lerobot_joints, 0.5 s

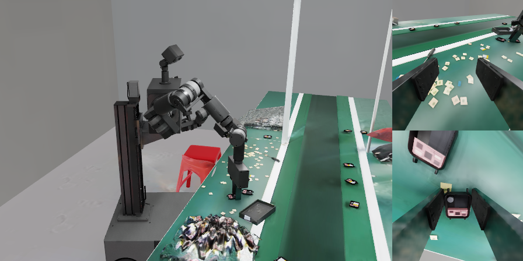R joints 39 48 84 81 -30 43 -27, 418 -547 16, -1 1 -100, 20 -98 -1, 37. L joints -107 -107 162 -103 15 64 -27, 496 -104 99, 56 -71 -42, -78 -62 1, 53. Torso joints 445. Base. Head -21 47. Camera 227 -1918 824, 1 94 -34, 100 -1 0
{"right_j1.pos": 38.8, "right_j2.pos": 47.9, "right_j3.pos": 84.4, "right_j4.pos": 81.1, "right_j5.pos": -29.7, "right_j6.pos": 43.2, "right_j7.pos": -27.0, "right_grip.pos": 43, "left_j1.pos": -106.8, "left_j2.pos": -106.6, "left_j3.pos": 162.3, "left_j4.pos": -102.7, "left_j5.pos": 15.4, "left_j6.pos": 63.7, "left_j7.pos": -27.1, "left_grip.pos": 62, "t1.pos": 445.1, "forward.pos": 0.0, "left.pos": 0.0, "turn_left.pos": 0.0, "pan.pos": -20.6, "tilt.pos": 46.9}

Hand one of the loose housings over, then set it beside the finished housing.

{"right_j1.pos": 44.1, "right_j2.pos": 53.8, "right_j3.pos": 83.4, "right_j4.pos": 81.8, "right_j5.pos": -25.2, "right_j6.pos": 48.2, "right_j7.pos": -14.8, "right_grip.pos": 30, "left_j1.pos": -106.8, "left_j2.pos": -106.6, "left_j3.pos": 162.3, "left_j4.pos": -102.7, "left_j5.pos": 15.4, "left_j6.pos": 63.7, "left_j7.pos": -27.1, "left_grip.pos": 61, "t1.pos": 445.1, "forward.pos": 0.0, "left.pos": 0.0, "turn_left.pos": 0.0, "pan.pos": -20.5, "tilt.pos": 46.8}
